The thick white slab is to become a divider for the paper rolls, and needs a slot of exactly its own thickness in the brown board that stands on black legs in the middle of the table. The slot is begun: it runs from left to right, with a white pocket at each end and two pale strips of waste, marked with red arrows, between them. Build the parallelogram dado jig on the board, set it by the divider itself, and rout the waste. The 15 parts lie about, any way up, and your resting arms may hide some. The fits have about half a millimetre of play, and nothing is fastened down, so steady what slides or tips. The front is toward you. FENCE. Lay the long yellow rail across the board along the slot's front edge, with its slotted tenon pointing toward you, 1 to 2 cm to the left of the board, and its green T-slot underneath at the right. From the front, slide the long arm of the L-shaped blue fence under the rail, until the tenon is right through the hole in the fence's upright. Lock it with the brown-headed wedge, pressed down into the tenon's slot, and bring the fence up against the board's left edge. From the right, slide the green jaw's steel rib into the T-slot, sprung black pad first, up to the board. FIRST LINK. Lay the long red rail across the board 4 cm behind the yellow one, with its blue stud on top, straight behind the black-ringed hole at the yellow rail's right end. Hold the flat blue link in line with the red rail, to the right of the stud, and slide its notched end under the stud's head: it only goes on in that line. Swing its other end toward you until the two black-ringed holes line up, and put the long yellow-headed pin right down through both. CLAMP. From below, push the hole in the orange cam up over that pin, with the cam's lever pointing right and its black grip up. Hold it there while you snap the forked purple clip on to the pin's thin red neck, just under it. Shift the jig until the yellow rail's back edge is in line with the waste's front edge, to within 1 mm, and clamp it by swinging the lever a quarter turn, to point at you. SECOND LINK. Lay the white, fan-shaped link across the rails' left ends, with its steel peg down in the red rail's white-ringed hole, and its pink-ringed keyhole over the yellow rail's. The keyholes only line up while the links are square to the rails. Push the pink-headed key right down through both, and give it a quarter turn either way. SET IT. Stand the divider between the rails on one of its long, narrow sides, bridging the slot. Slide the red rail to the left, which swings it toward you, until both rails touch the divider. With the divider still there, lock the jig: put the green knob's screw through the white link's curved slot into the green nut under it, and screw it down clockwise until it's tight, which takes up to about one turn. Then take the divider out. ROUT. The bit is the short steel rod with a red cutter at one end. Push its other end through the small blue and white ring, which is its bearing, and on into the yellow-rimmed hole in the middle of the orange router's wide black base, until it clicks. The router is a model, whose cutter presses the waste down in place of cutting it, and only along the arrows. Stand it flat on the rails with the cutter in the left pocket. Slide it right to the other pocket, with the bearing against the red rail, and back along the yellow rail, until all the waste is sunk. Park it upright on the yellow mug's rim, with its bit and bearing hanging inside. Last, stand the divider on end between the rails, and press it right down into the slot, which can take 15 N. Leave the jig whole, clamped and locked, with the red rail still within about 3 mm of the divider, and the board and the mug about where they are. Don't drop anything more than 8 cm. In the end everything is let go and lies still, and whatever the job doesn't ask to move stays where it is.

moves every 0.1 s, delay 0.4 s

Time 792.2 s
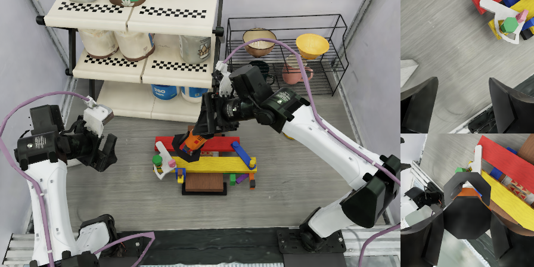C558 R498671358430564531570553547058 L433683347539572557583499444070

R507514500507492472490
R509512499506492474490
R511511497505493476490
R512510496504493477490
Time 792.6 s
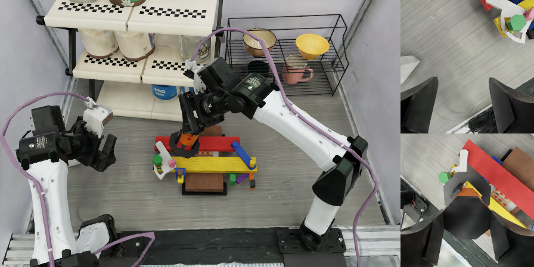C558 R491674362445576534576529559058 L432685347536574557585499447070

R514511495503494480490
R515513495502495482490
R518514494501496486490
R518513494501497489490
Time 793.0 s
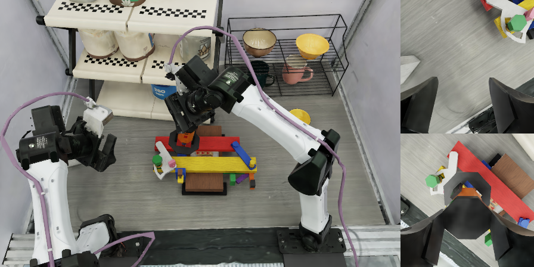C558 R487676365456582538576511565058 L431685347536574557585499447070

R515518496500497491490
R514525497499498491490
R513516496499498493490
R513505497501498495490
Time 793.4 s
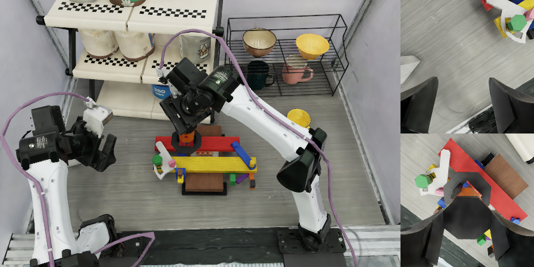C558 R487678366463584539574502567058 L431685347536574557585499447070

R512497496501498496490
R513497495501498496490
R515498494500498495490
R516498494500498495490
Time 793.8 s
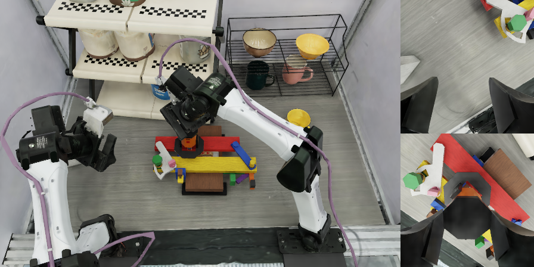C558 R487686366466586537574500567058 L431685347536574557585499447070

R515497494500498495490
R513496493500499496490
R510496494
R507498496
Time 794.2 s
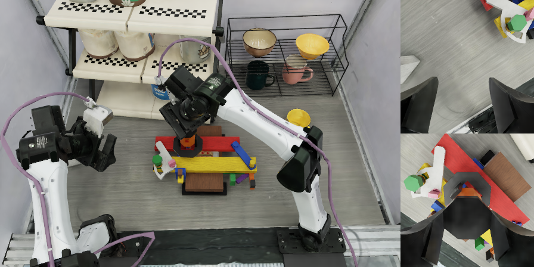C558 R487686367466586538573499568058 L431685347536574557585499447070

R504502498
R501504500
R499504500
R498502501
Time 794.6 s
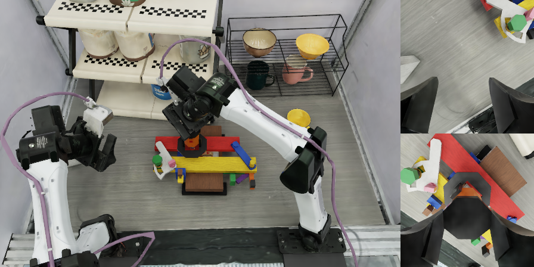C558 R490684366468586538572497569058 L431685347536574557585499447070

R498502501
R498502501
R498502501
R498502501
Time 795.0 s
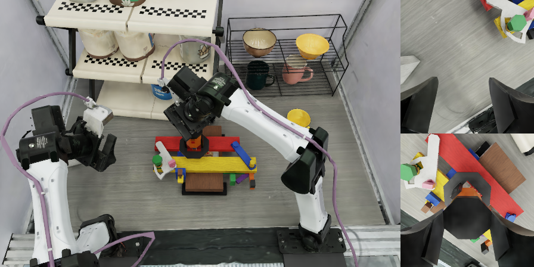C558 R491685365469587538572496569058 L432685347537574557585499447070

R498502501
R498502501
R498502501
R498501501
R498501501
R498500500501500502490
R497499500502500503490
R496503500502499503490
R496502500502499504490
R496499500503499505490
R496497500503499505490
R496495500503499505490
R496494500503499505490
R497493499503499505490
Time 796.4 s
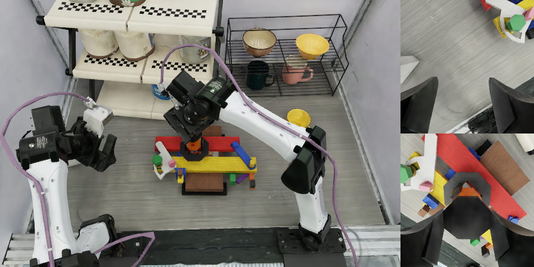C558 R490690365470588537572496569058 L432685347537574556585499447070

R498494498502499505490
R498494498502499504490
R498494499502499504490
R498495499502499504490
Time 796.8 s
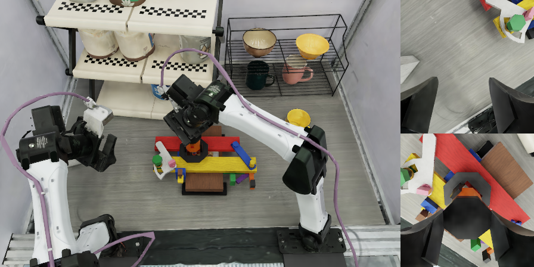C558 R490693366470588537572496569058 L432685347537574556585499447070

R498494498502499503490
R499491498502499504490
R499490498502499503490
R499490498502499503490
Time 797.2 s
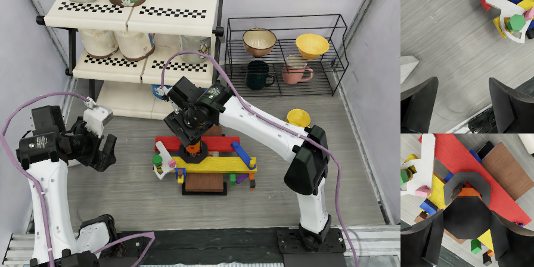C558 R490695366469587538572496569058 L432685347537574556585499447070

R499490498501499503490
R499490498501499503490
R499491498501499503490
R499494498
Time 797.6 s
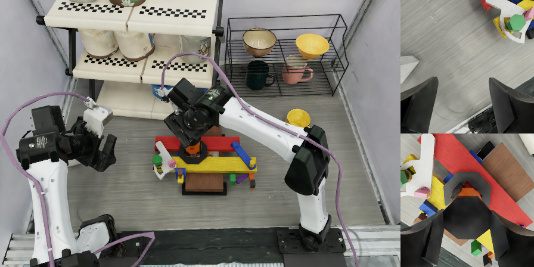C558 R490695366469587538572496569058 L432685347537574556585499447070

R498498499
R498502499
R498504499
R499504500
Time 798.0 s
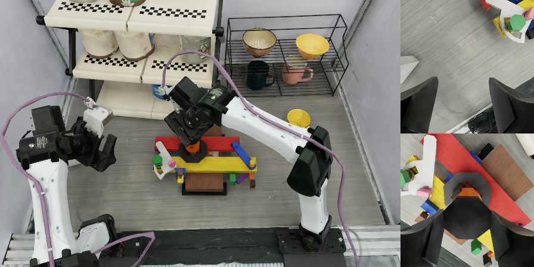C558 R490693366467586539572497569058 L432685347537574556585499447070

R499504500
R499504500
R499503500
R500503500
